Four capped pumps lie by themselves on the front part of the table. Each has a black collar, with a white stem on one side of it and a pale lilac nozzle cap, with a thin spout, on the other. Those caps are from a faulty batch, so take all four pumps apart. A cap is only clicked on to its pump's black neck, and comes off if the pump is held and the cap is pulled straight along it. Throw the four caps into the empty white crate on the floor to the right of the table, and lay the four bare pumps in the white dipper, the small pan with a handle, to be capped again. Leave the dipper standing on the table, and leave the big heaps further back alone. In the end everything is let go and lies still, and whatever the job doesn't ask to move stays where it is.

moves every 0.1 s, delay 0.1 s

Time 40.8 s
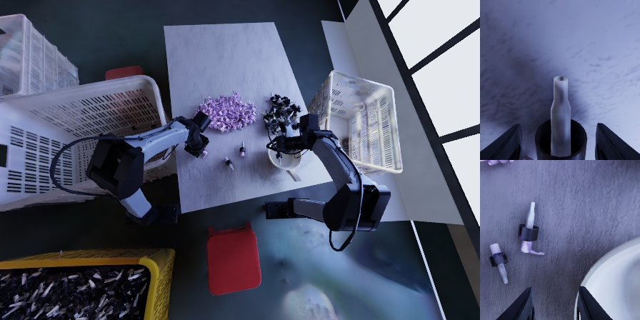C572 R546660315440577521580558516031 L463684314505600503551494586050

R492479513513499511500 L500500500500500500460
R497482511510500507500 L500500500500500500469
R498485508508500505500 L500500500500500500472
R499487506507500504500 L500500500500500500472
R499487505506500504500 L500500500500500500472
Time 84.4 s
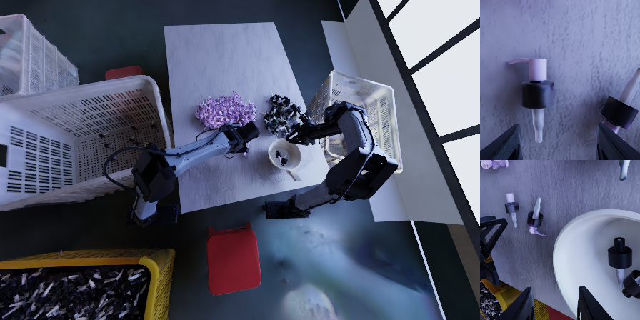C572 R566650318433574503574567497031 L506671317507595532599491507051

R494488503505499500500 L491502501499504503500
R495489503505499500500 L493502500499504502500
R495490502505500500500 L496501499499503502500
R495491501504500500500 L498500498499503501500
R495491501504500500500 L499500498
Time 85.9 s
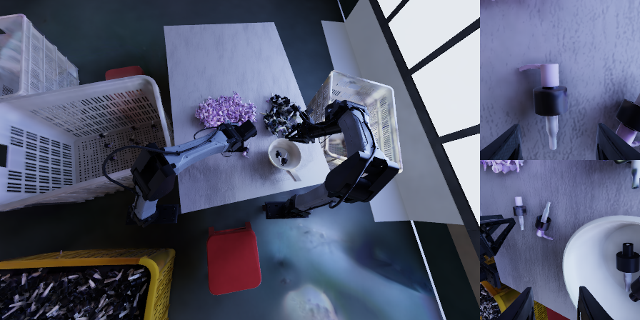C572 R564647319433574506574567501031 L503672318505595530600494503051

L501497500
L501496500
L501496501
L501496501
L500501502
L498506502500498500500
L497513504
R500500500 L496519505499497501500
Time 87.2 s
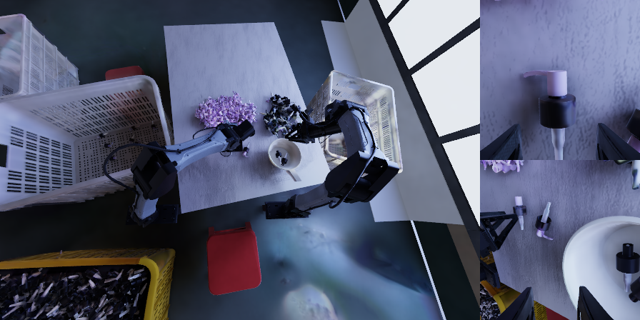C572 R564647319433574506574567501031 L502675320505595530600494505051

R499499501 L499530504499499503500
R498498501 L499525503499499502500
R499498501 L498521502499499502500
R499498501 L498520501498499503500
R500498501 L498519501498499503500
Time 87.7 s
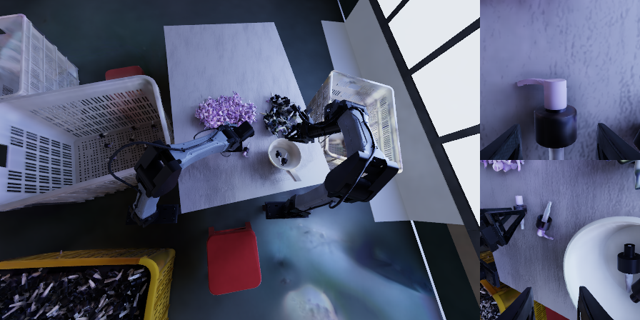C572 R564647319433574506574567502031 L502679321505595530600493505051

R499497502502499500500 L498519500498499503500
R499497502 L498519500498499503500
R499497502 L499516500
R499497502 L500509501
R500497502 L501502502501499500460
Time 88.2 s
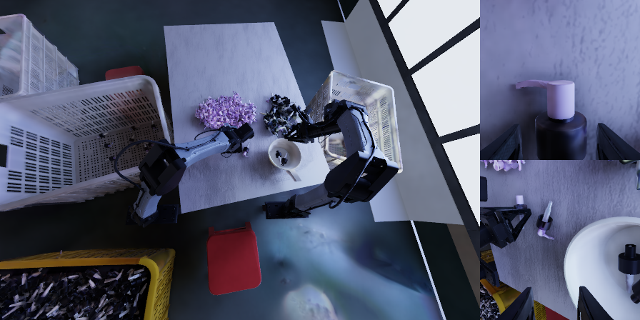C572 R563647319433574506574567503031 L501684320502596528600496505051

R499496502 L501498502501499499460
R500497502502499500500 L501497502501499499468
R499498501 L500497501501499500472
R499499501 L500497501501499500472
R499499500 L500497501501500500472
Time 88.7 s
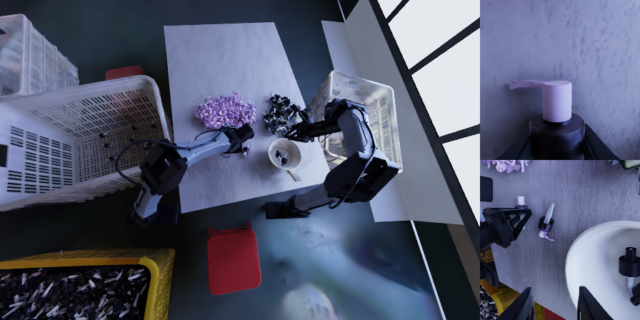C572 R563646320433574507574567505031 L502684321502596528600496506029

R499499500501500500500 L500488501
R499499500 L500479501501502499490
R499499500 L507470501504509496490
R499500500501499501500 L514463501506516494490
R499500500 L521459501509522491490
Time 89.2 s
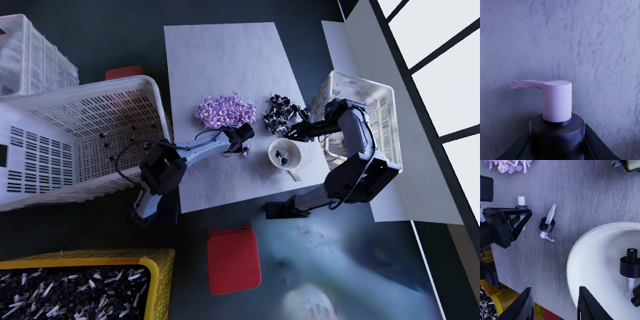C572 R563645320433574507574567506031 L502683321503596529600496504029

L526460499510525490490
R499500501 L529466498511527490490
L530472497512528490490
L533475495513529490490
R499500501500499500500 L536474494514530490490
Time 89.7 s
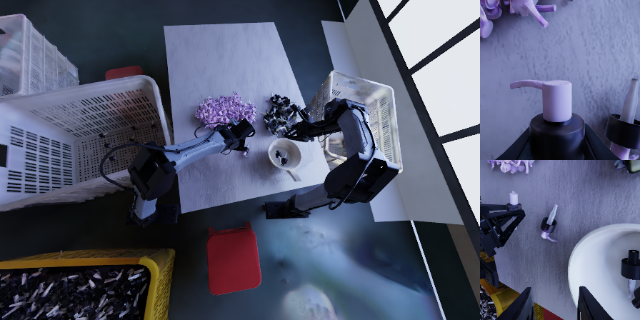C572 R563645320432573507573568507031 L508674323518591536597489479029

L540470496516529489490
L540468497517529489490
R500500501 L540467497518529489490
R499500500500499500500 L540467496519528489490
L540467496520528489490
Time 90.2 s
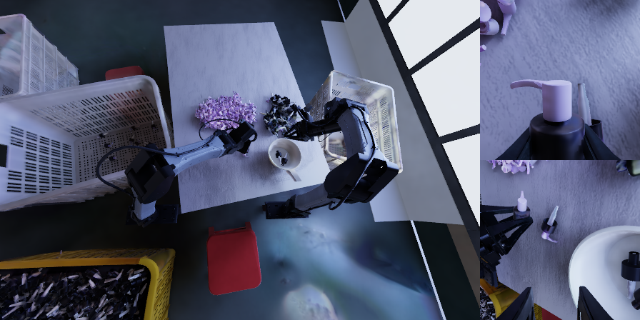C572 R562645321432573508574567508031 L518671324535584541586488450029

R499501500 L540466495521528488490
R499500500500500500500 L540465495522527488490
L540464495523526488490
R499500500500500500500 L541463495524526488490
L542464495525526488490
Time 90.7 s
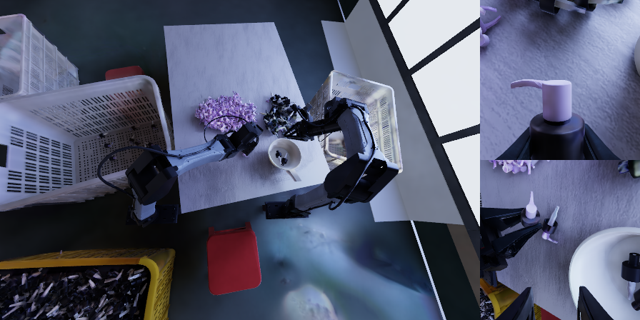C572 R562645321432573508574567509031 L528668324552573545568496427029

R499500500501499500500 L541467494525525489490
L540472493526524490490
L539478492526523491490
R499500500 L537485491525522493490
R499500500 L529491491519518495490
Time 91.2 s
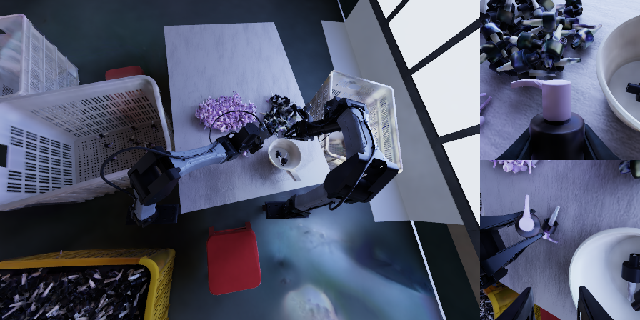C572 R562645321432573507573567510031 L539659326569555548550513414029

L526490490517516495490
L524487491517514494490
L525486490516514494490
L524487490515513494490
L520489490511511495490
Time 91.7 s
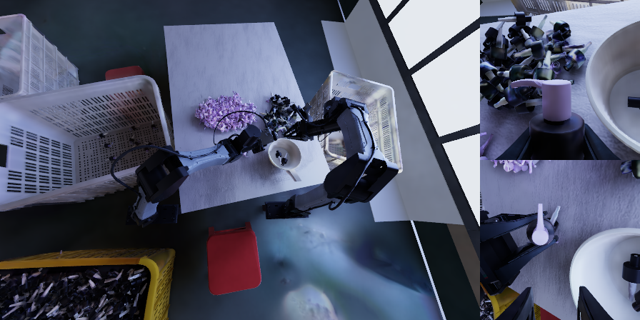C572 R562645321432573507573567510031 L545658326575546548539528412029

L519487491511510494490
L520485491511510494490
L521484491512510494490
L521485490512510494490
L519484490510509494490
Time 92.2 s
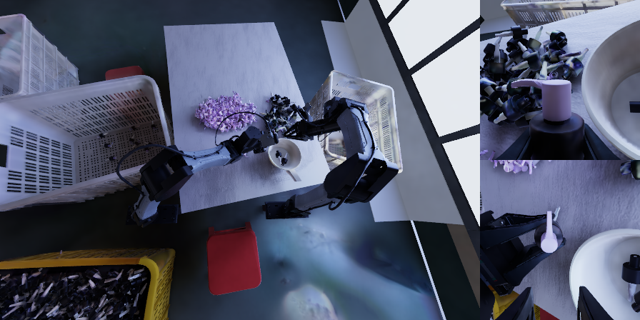C572 R562645321432573508573567510031 L548659326578541547534535413029

L517483491508508494490
L515482492506507494490
L514483492505506494490
L514485492504506494490
L513486492504506495490
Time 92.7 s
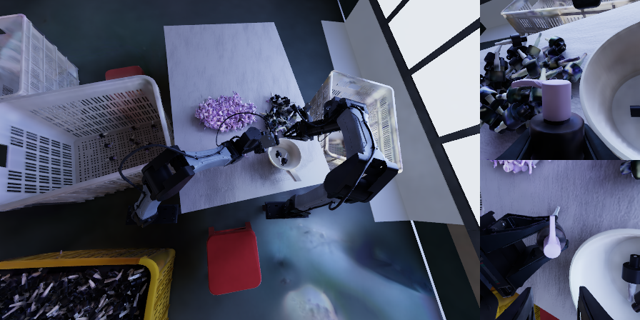C572 R562645321432573507573567510031 L549658326579539547532538413029

L511488493504505495490
L507491494503504497490
L504496497
hold
hold
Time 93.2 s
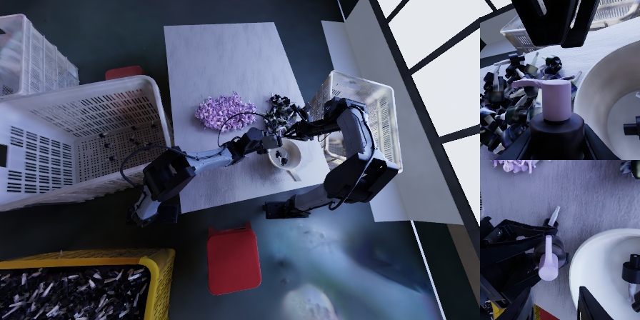C572 R562645321432573507573567510031 L552654324584533544529540413029

L499502501
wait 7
R493503502499499502500
R486507503499499503500
R487507503
R489510504
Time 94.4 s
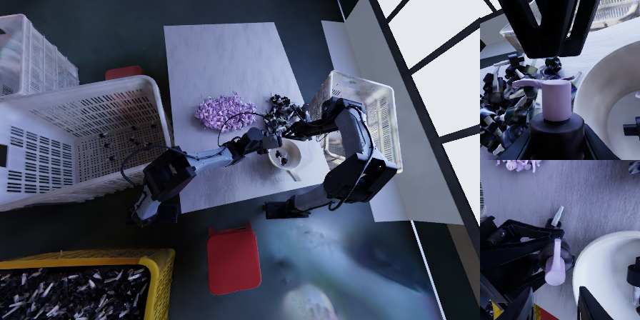C572 R559645320431572506572568512031 L553655324584533543529540413029

R492510505
R494508505
R495506504
R496504505
R498503504
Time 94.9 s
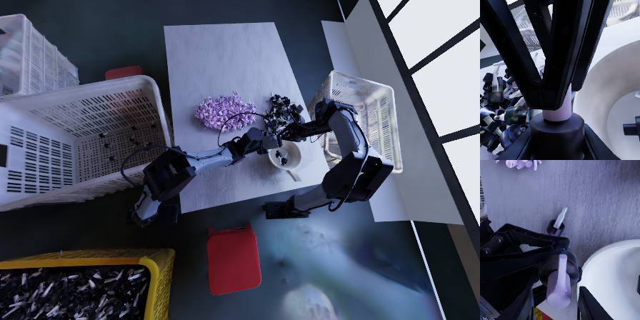C572 R556649321430571505571569511031 L553655324584533543529540413029

R499502503
R500501503
R500500502
hold
hold
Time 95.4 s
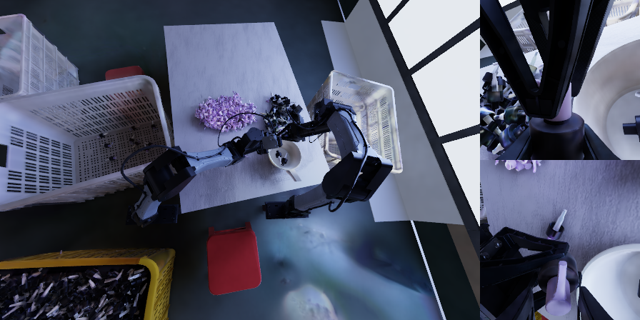C572 R555649321430571506572569511031 L552655324584534543529540413029

hold
hold
R500500501500500500468
R500500500500500500468
R499499499500500501486
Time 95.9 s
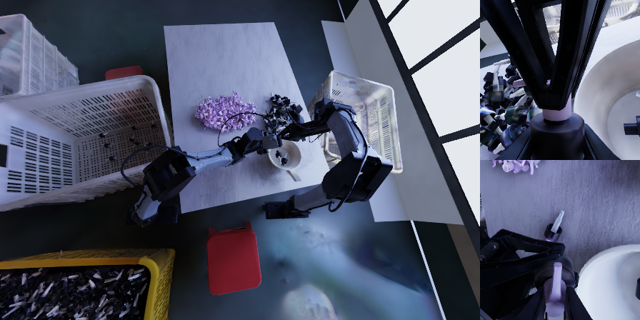C572 R556650322431572507572568510014 L552655324583534544529540413029

R499499499499499501486
R499499499499499501486
hold
R500498499 L499501500
R502496499 L497503500
R504494498 L495505500
R503495498 L496506499
R505496498 L493511498
R506496497 L491515498
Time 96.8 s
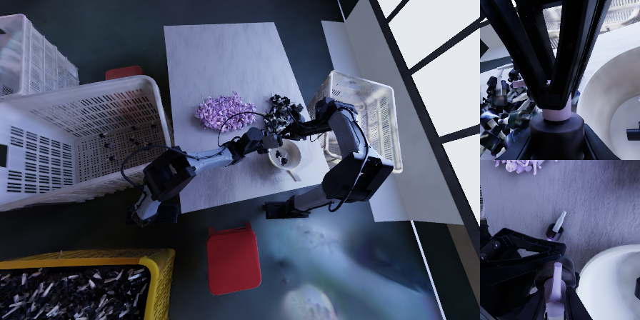C572 R556648322431572507572568512015 L553653324584531544530541414029

R507495497 L489517498498500503490
R505497498 L489519498497500504490
R505499499 L489520499497499505490
R504500500 L489521500496499506490
R504500501 L489521500496499506490
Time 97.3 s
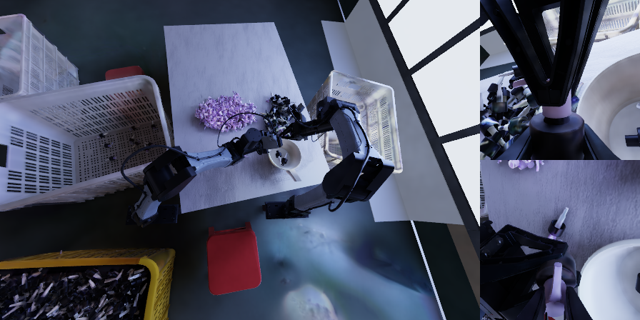C572 R556647321431572505572568513015 L553652323586527543530541414029

R504500501 L489521500496499506490
R504500501 L488521500496499506490
R504500501 L489520501496499506490
L494510500498499504490
R502504501 L502491500
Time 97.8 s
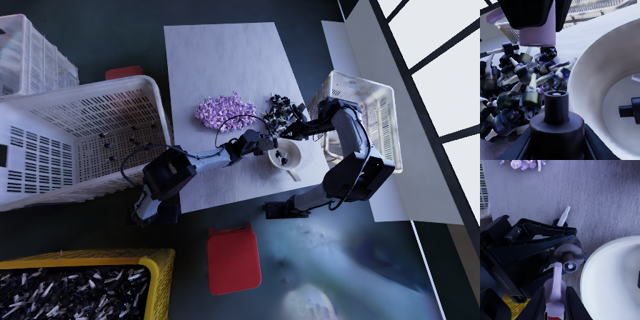C572 R557646321429571505571570511015 L549660323583537542528539412029

R503505502 L505484500503500496490
R503505502 L506484500503500495490
R503504502 L505484500503500495490
R503503502 L505484501503500495490
R502503501 L504486502503500496490
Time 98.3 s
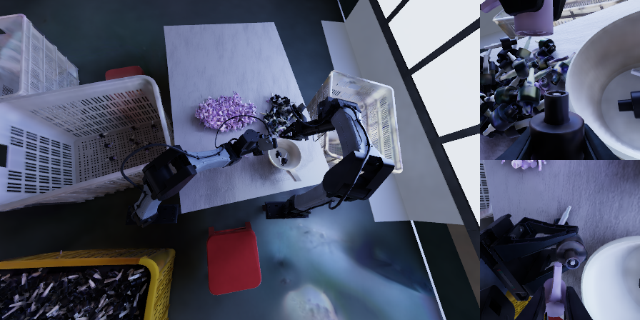C572 R557646321429570505570570510015 L549661324583537543528539412029

R502502501 L503489501502500497490
R502502500 L502491501
R501502499 L502493500
R501502499 L502494500
L501495500
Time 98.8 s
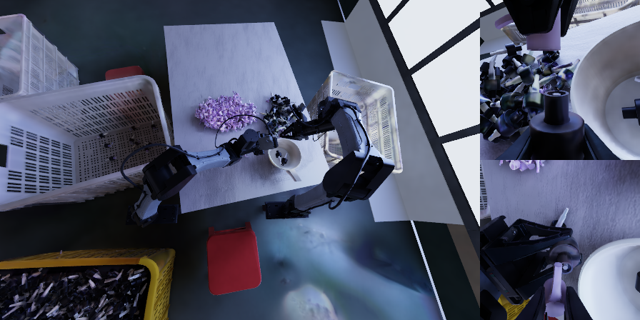C572 R557646321430571505571569511015 L549659324583534543529540413029

L501496500
L500497499
L500498499
L500498499
L500498499
L500498499
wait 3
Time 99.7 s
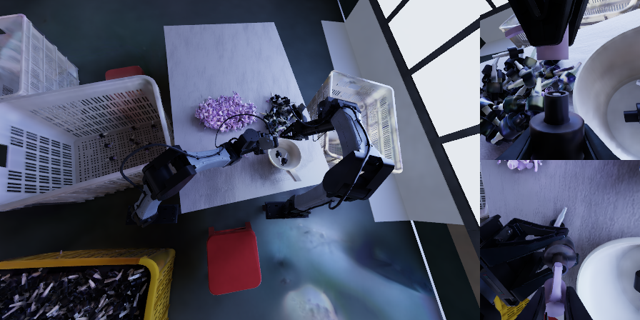C572 R557647321430571505571569511015 L550658324584533544529540413029

hold
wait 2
R509502501501503498490
R518504502502506496490 L500502500
R531506504503509493490
R538506506504511490490
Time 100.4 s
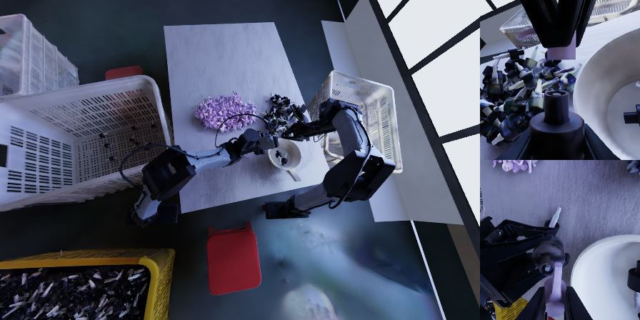C572 R561648321431572507573568508015 L550657324584533544529540413029

R542505507504511488490
R543505506504511487490
R544505506504511487490 L500498500495500499490
R544505506504511487490 L500494500490500497490
R545505507504511487490 L502488500483501494490
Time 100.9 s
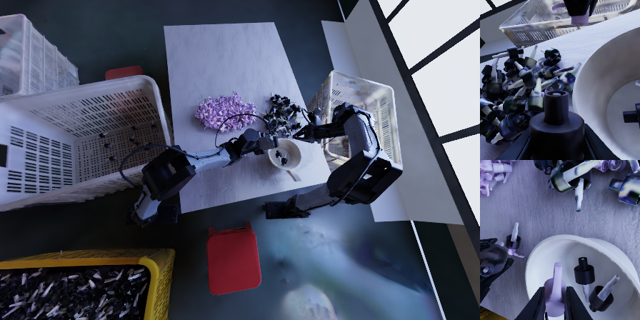C572 R577653324442580518581559498015 L550658324583534543529539413029

R545505507503511487490 L504483499477501491490
R545506508503511487490 L509483496473502490490
R546507509502511487490 L511487497471502491490
R547508510502511487490 L512495497469502492490
R548509511502510487490 L513504496468503494490
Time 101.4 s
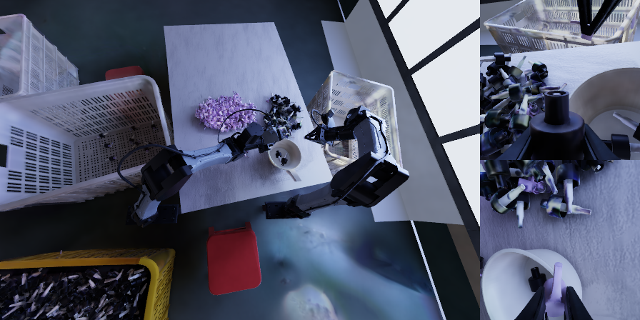C572 R594656325457586528587547488015 L554649323588533534531514406029

R550509512502510486490 L514516495466503496490
R551507513502510486490 L515528496465504498490
R551506513502510486490 L515539496464504501490
R552506514502510486490 L514544496463504502490
R552506513502510486490 L513542496464503503490
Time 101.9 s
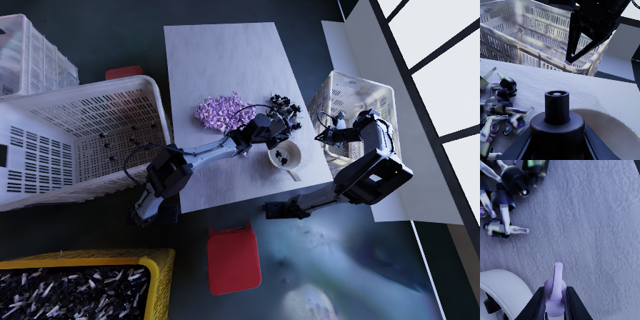C572 R610661327473591531591535477015 L562643321593530521528480406029

R553506513501510486490 L513538496464503502490
R553505513501510486490 L514535497464503503490
R554505513501511486490 L514535497464503503490
R553505512502511486490 L511537498467503505490
R554505512502510486490 L508539497470503506490
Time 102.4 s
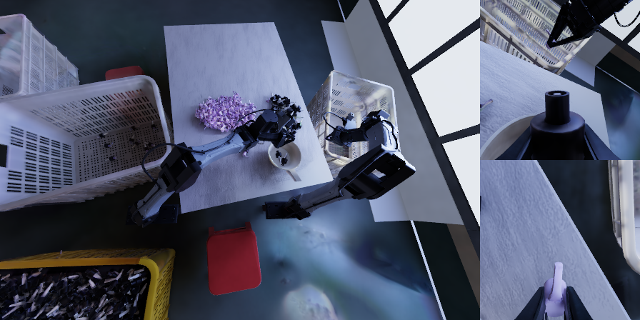C572 R628665329489594533592523467015 L569644320595531507523447418029

R554504513502510485490 L503538499477502506490
R556503514502510485490 L499537500484501506490
R555503513502510485490 L497535502489501506490
R556503512501510485490 L497533504492501505490
R556503512501511485490 L497532505493501504490
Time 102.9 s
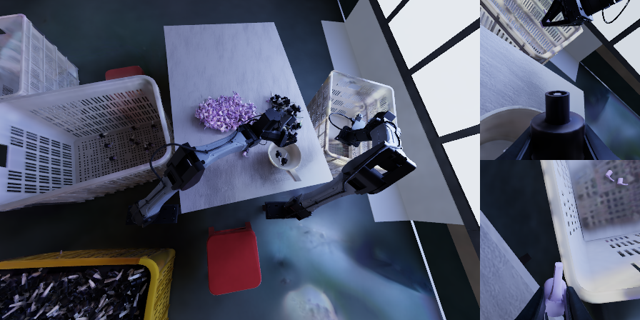C572 R645669332505594533590510457015 L571646318595533500523434429029

R554502512502510486490 L498532505494500504490
R542500510502508488490 L498529505495500504490
R537499509502508489490 L499519503497500502490
R534497509502507490490 L500506500
R534497511503507490490 L500496499
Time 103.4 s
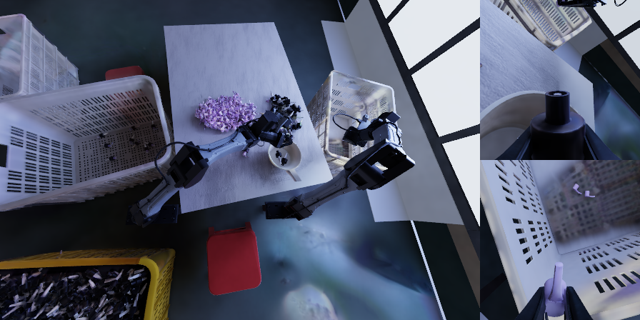C572 R658673333518594530587500450015 L570655320593536498525430433029

R533497509503506491490 L500494499
R526497508502505493490 L500495499
R523496508502505493490 L500495499
R521495508503504493490 L500495499
R520496508503504494490 L500496499
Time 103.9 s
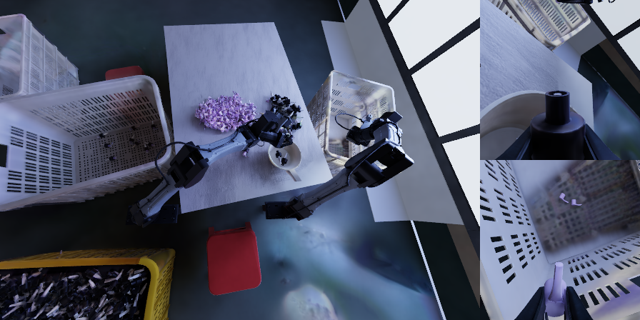C572 R665674334524592530584496447015 L570655320593536497525430433029

R521496508503504494490 L499497499
R522497508502505494490 L499497499
R522496508502505493490 L500497499
R519496507503504494490 L500494500
R515495507503503495490 L500494500
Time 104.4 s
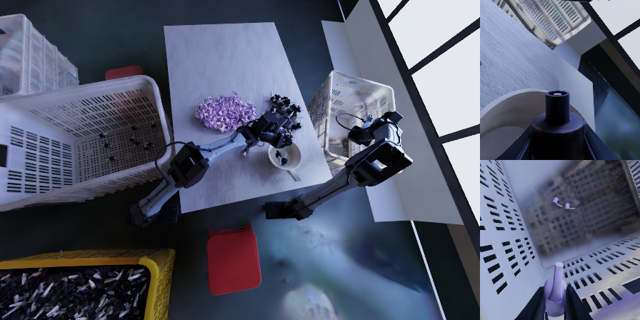C572 R668674335527592529583493445015 L570656319593536497525430433029

R513495507503503495490 L500494500
R512495507503503496490 L500494500
R512495507503503496490 L500494500
R511495507503503496490 L500494499
R510495506502502496490 L500494500
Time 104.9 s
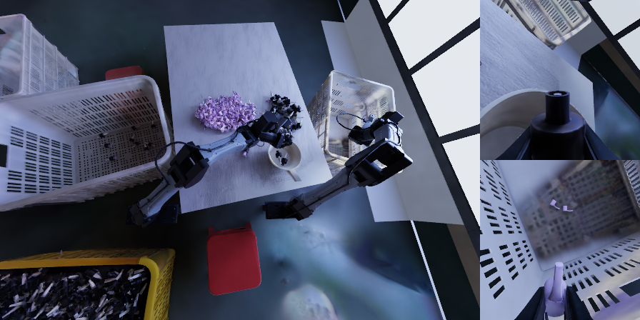C572 R670674336528591530582493444015 L570656319593536497525430433029

R507496504501502497490 L500495500
R504498502 L500497500
hold
R499501501500500500529
R499501501500499501529
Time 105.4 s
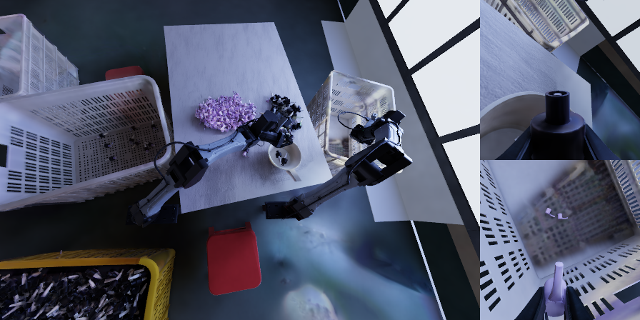C572 R672673337532590530581491442017 L570654319594535497524430433029

R498501501500499501523
R498501500
R498500500
R498500499
R498500499
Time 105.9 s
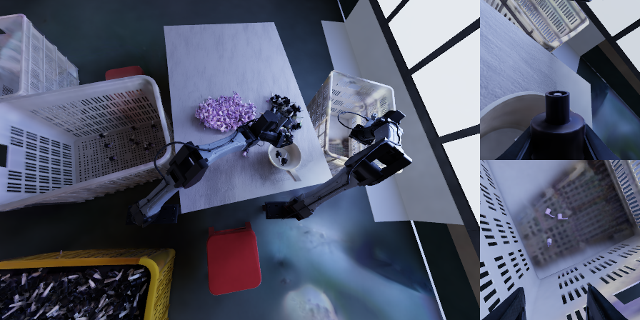C572 R673673337532590530581491442043 L570654319594535497524430433029

hold
R498500499
hold
hold
R490497499500498502500
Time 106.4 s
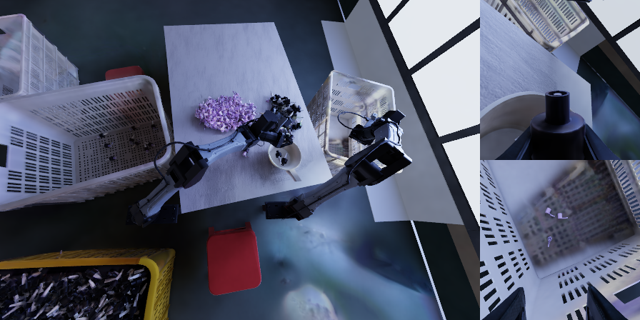C572 R672673337532590530581491442043 L570654319594535497524430433029

R481493498500497504500
R468488497501496506500
R459480494501495508500
R454469496503494508500
R453463500504493507500
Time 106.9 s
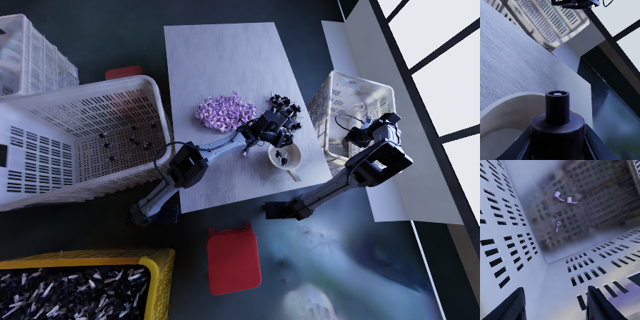C572 R665675333524593528583496444043 L570654320594535498524430433029

R451467499504494508500
R449472496503494510500
R449476494502494511500
R449477494502494511500
R448476494502495511489
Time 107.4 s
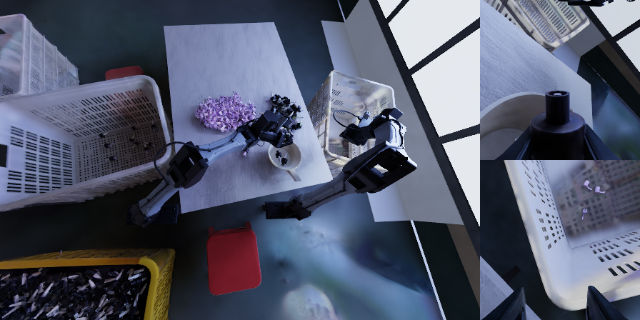C572 R649665332512594532587506451043 L570654320594535498524430433029

R447475494502495511489
R447475493502495512493
R447476493501494512500
R447477492501494512500
R446478491500494512500
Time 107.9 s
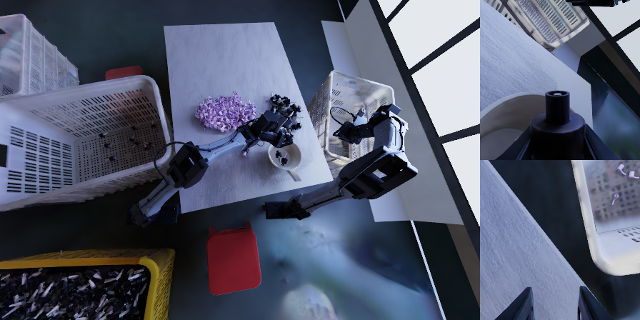C572 R633658330498594533589517458032 L570654320594535498524430433029

R445478490500494513500
R446477490500494513500
R446478489500494513500
R446479489499494513500
R445479488499493513500
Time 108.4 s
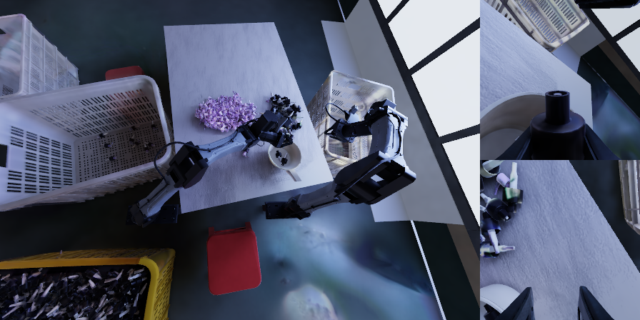C572 R616651328484593532590528465032 L570654320594535498524430433029

R445479488499493513500
R445479488498493513500
R445479487498493513500
R445480487497492513500
R448480487497492513500
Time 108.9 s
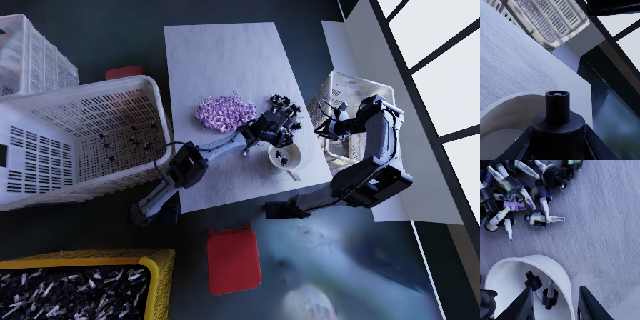C572 R598645326469591527589538474032 L570654320594535498524430433029

R460483489498495510500
R465484491499496509500
R469484492500496508500
R469484493500496507500
R472485493500496507500
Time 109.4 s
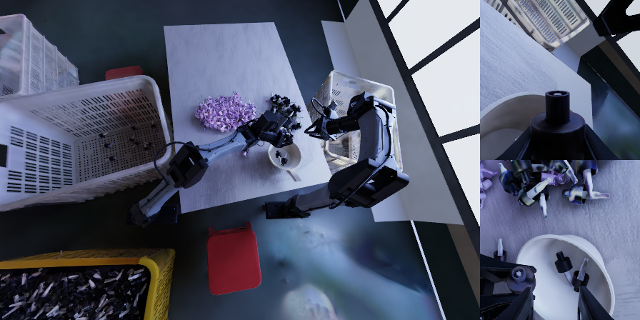C572 R586643324458588521586546479032 L570654320594535498524430433029

R478486493500497505500
R482489494501498505500
R484491495501498504500
R484493496501498504500
R483496496500498504500
